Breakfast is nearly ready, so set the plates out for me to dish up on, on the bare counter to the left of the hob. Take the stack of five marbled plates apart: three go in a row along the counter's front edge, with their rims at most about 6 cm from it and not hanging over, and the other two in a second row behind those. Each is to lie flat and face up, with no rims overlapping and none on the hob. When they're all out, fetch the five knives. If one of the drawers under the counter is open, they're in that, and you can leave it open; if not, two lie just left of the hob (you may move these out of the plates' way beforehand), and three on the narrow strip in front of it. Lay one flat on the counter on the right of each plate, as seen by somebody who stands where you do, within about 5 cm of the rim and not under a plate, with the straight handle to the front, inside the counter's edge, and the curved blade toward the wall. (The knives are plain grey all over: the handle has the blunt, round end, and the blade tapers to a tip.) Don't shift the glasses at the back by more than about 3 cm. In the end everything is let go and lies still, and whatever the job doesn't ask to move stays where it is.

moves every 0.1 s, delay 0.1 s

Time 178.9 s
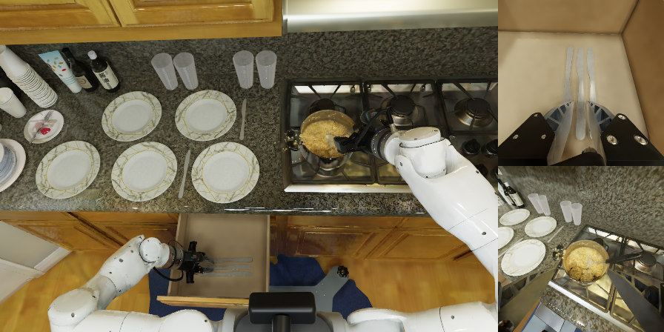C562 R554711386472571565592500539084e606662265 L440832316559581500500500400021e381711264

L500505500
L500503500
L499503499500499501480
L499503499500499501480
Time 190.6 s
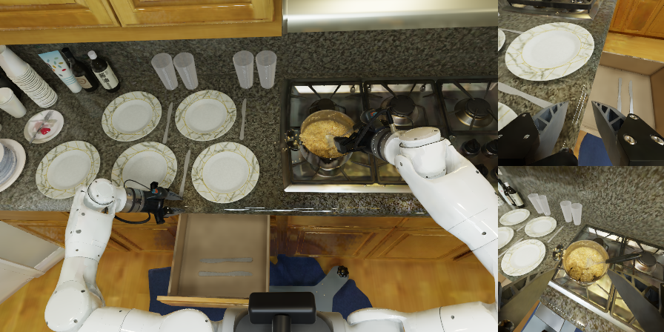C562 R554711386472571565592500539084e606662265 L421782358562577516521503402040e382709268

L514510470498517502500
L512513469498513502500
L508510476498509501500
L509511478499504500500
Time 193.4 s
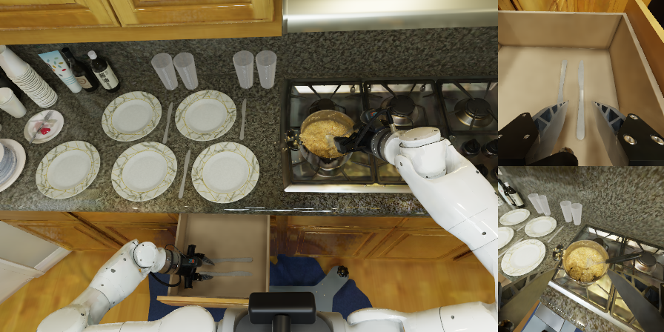C562 R554711386472571565592500539084e606662265 L442822311561579500500500400040e380707253

L501503498
L501501499
hold
hold
L500512499500501500484
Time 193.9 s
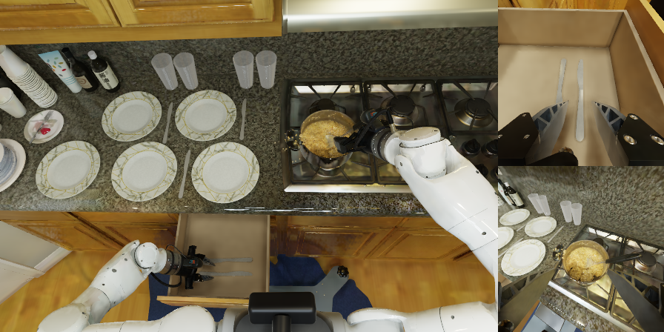C562 R554711386472571565592500539084e606662265 L442823310561579500500500400040e380708254

L500524498500501500484
L499524497500500500491
L499518497
L499512499
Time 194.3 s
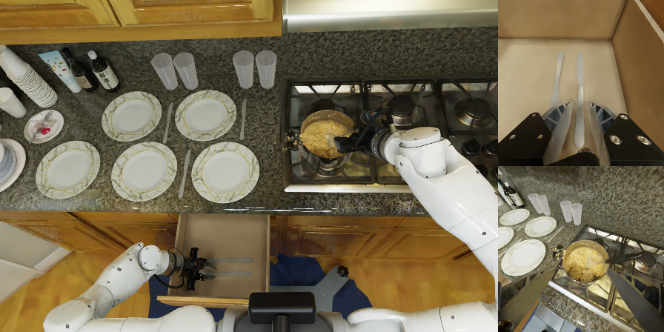C562 R554711386472571565592500539084e606662265 L442831310561579500499500400025e380711258

L499509499
L499506500
L500504499
L499504499499500500476
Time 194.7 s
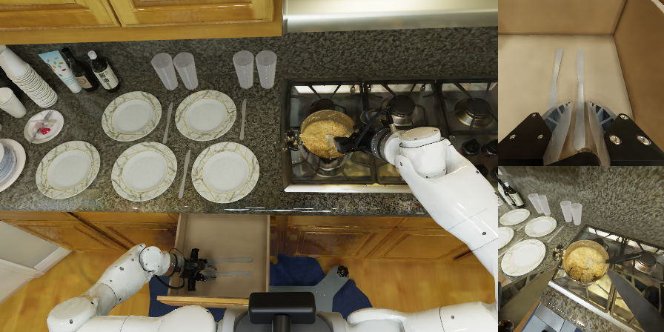C562 R554711386472571565592500539084e606662265 L443833311562579500499501400024e381712259

L498503498499500500476
L497503495498500501489
L497503495499500501490
L498497495499500501490
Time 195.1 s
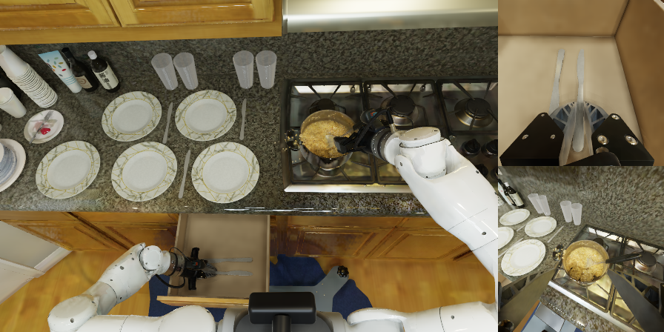C562 R554711386472571565592500539084e606662265 L443833311562578500499501400011e381712259

L498492495499500501490
L499481499
L500473503
L501482504
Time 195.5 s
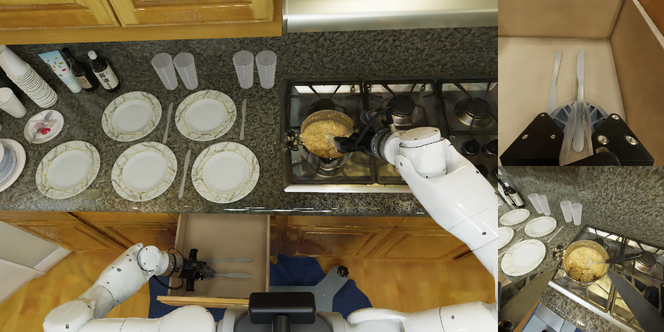C562 R554711386472571565592500539084e606662265 L442829309561579499499499400011e380710257

L502493503
hold
hold
hold
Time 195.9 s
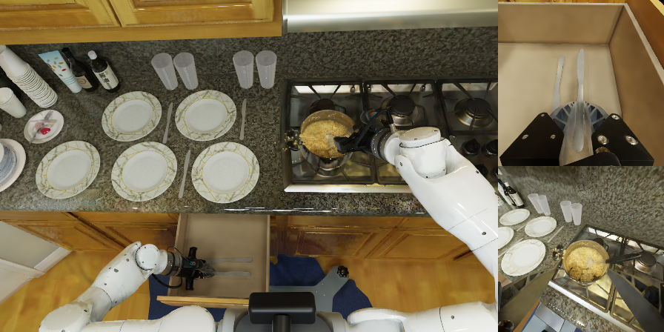C562 R554711386472571565592500539084e606662265 L442826310561579499499500400011e380708255

L494488509
L488477517500498500490
L485476522
Re492490497 L485476520
Re491488497 L485475521501498500490
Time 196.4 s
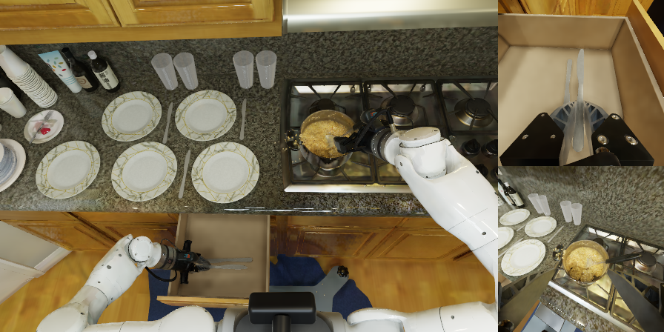C562 R553711386472570565592501539084e605661265 L438816316562579499500499400011e380707254

L484473524
L488482516
L488481517501499500490
Re491490497 L486477518500498500490
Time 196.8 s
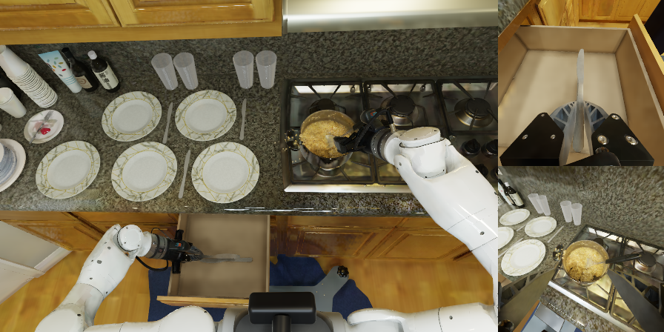C562 R554711386472571565592500539084e604659264 L432808322562579500502499400011e380707253

Re490488497 L484473524
L489481517
L489481517501498500490
L485477518
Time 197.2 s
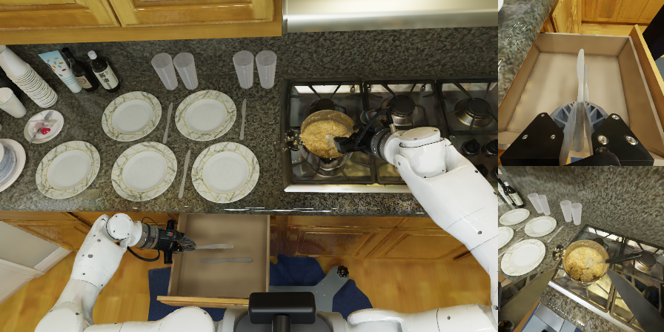C562 R554711386472571565592500539084e602657264 L427799329562579502504499400011e380707255

L482473522
Re492491498 L488482517
R492507495499496499460e494494499 L487482516501498500490
R487515491499492498460 L483479517
